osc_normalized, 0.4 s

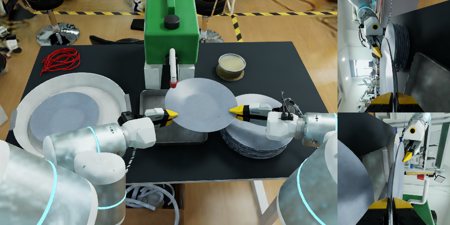R 642 -195 122, 30 92 -25, 7 24 97, 3. L 625 0 126, 45 -84 -29, -15 25 -96, 3. Camera 57 38 845, 63 -2 -78, -2 -100 1

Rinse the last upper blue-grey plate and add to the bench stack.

[-0.019, -0.140, -0.003, -0.002, -0.002, 0.011, 1.00, -0.029, -0.141, 0.001, -0.015, 0.003, 0.009, 1.00]
